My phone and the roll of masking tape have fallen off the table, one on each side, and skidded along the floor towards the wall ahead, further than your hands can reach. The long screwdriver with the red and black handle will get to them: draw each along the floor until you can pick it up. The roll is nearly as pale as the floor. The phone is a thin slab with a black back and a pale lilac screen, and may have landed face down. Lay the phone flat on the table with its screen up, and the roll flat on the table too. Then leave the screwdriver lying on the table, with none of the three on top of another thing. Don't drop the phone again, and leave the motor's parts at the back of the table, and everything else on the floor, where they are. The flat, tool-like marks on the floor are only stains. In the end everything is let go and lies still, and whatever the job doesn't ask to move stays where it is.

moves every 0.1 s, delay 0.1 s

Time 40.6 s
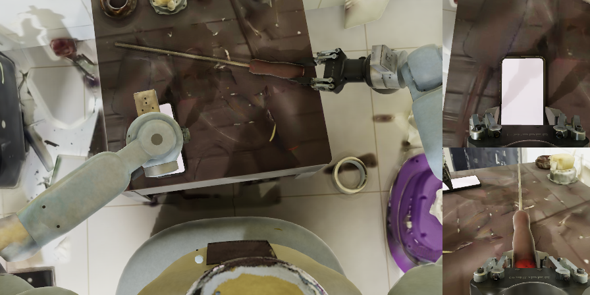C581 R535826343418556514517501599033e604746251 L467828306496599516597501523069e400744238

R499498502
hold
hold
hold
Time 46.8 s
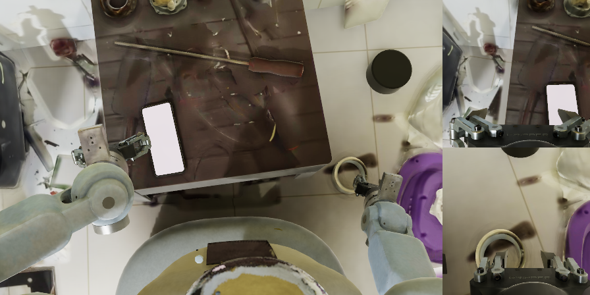C581 R595900292510590542597500475050e583759207 L444804303489589544597501523103e376718226

R501518501
R502521500499501500494
R503522499499501500494
R503522498499500500494
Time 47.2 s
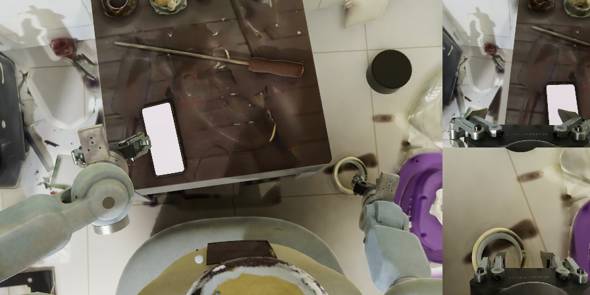C581 R595907293510590542597501475046e580761216 L444804303489589544597501523103e376718226

R503521497
R503516497
R502511497
R502506497499501500460
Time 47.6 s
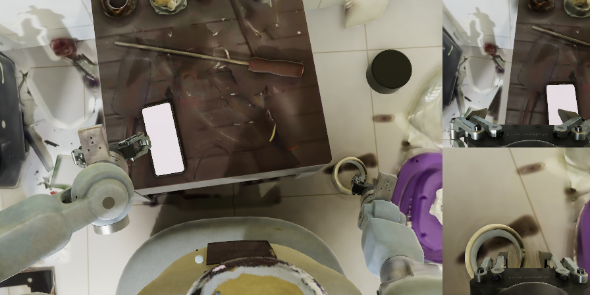C581 R596913294510590542597501475043e577762225 L444804303489589544597501523103e376718226

R501502497499501500460
R500500499500500500469
R500500500500500500489
R500500499500500500490
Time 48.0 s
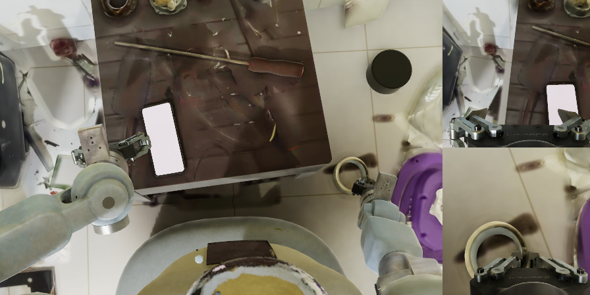C581 R596914293510590541597501475010e577762227 L444804303489589544597501523103e376718226

R500500498500500500490
R500500499500500500490
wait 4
R501497499
R500493499
R500483499
R500475501
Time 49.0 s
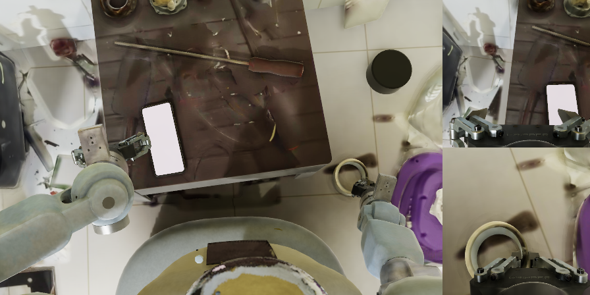C581 R595911291510591540597500475010e579761219 L444804303489589544597501523103e376718226

R499463502
R498454501
R497444500
R495439498
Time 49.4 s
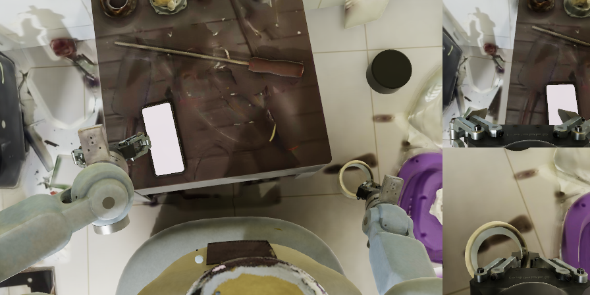C581 R596895288511591539597500474010e585756201 L444804303489589544597501523103e376718226

R495434496
R495432494
R496430494
R495430495e516468464
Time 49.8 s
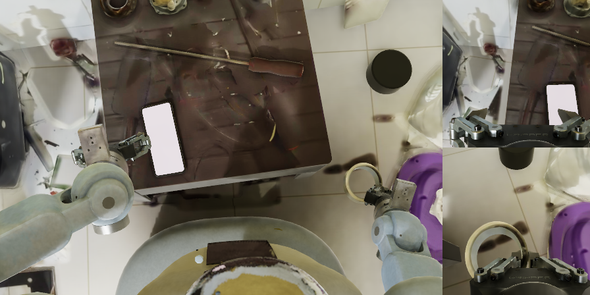C581 R594870283510591540597500474010e591746182 L444804303489589544597501523103e376718226

R496430499503501500490e516469469
R496430502504501499490
R496430508505501499490
R498430511505502499490
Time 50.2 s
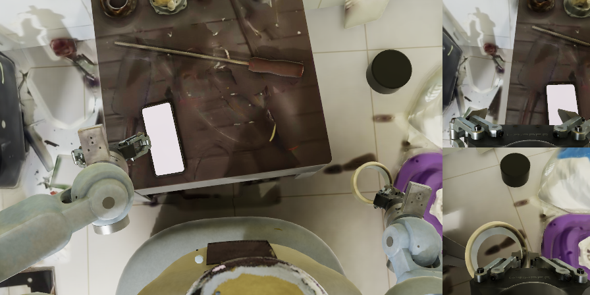C581 R594843282512590542596500472010e595735171 L444804303489589544597501523103e376718226

R495434516505502499490e513481490
R490439518505501499490e517485497
R479451522504498499490
R468463523502497500490
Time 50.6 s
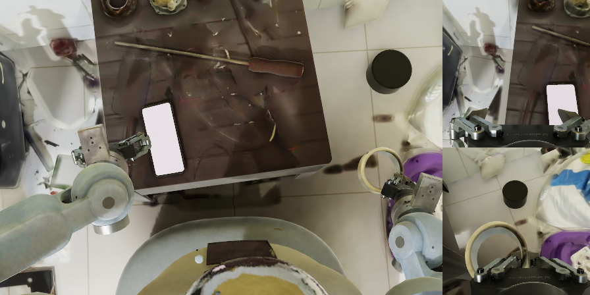C581 R590820287515588546596499471010e599731169 L444804303489589544597501523103e376718226

R455478529500496501490e506524529
R446487534500494501490e520527547
R441494536499492501490
R440497536498492502490
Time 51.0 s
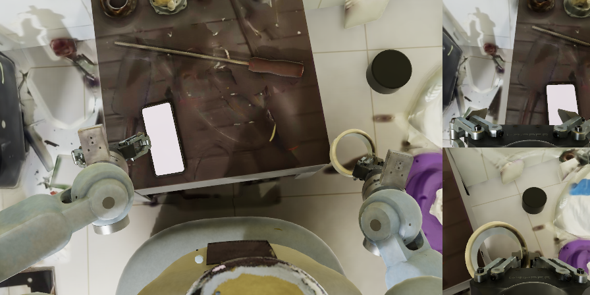C581 R570814297511589545597500477010e601740183 L444804303489589544597501523103e376718226

R445501534498492501490e507528563
R451502531499493500490e502523559
R462507524499495500490
R469510520499496501490
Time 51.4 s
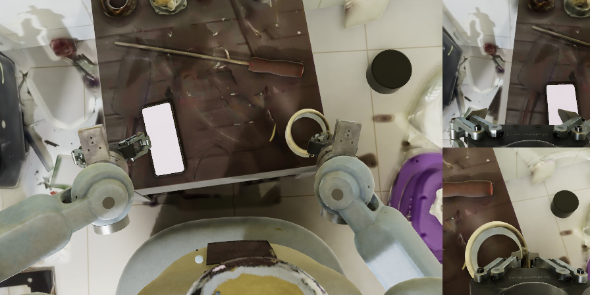C581 R549815308505590543599501486010e601750203 L444804303489589544597501523103e376718226

R481515512e502506528
R490517509e511499526
R497516506
R496514504
